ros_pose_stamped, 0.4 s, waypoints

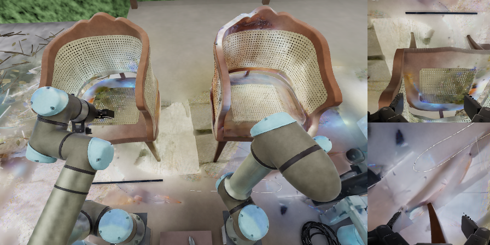R 331 -623 383, 21 -15 -97, 59 80 1, 87. L 372 334 773, 49 1 -87, -1 100 1, 88. Camera -112 -14 1409, 57 1 -82, -2 -100 -2
right_pose: {position: {x: 0.3306, y: -0.6227, z: 0.3826}, orientation: {x: 0.311, y: 0.941, z: -0.036, w: 0.126}}
right_gripper: {position: 0.0873}
left_pose: {position: {x: 0.3720, y: 0.3340, z: 0.7732}, orientation: {x: -0.004, y: 0.968, z: 0.005, w: 0.252}}
left_gripper: {position: 0.0876}

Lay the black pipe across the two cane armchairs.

right_pose: {position: {x: 0.2439, y: -0.6209, z: 0.2553}, orientation: {x: 0.423, y: 0.902, z: -0.044, w: 0.077}}
